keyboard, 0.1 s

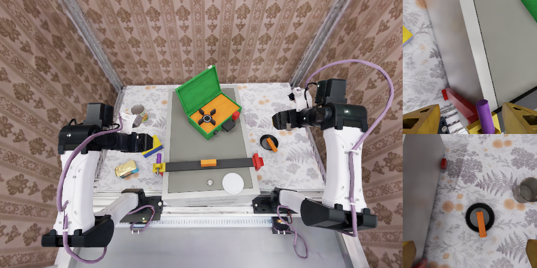R 316 543 377, -12 82 56, 98 0 21, 93. L -219 560 283, 48 82 32, 87 -45 -18, 50. Camera 845, -3 87 50, 100 3 0

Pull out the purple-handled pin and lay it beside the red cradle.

R> x1 L> d4 f1 s7 k1 q1 l1 x12
